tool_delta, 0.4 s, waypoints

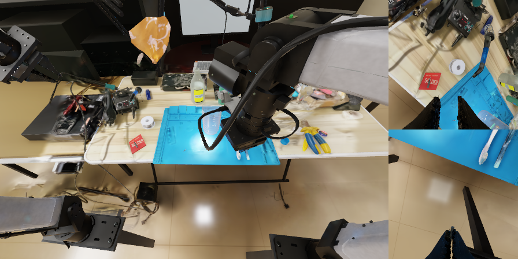R 99 328 207, -2 100 6, 95 0 32, 4. L -355 194 340, 4 87 49, 57 -42 71, 18. Camera 511, -4 78 63, 100 5 0

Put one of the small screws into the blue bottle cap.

R459601486497500475496 L500500500
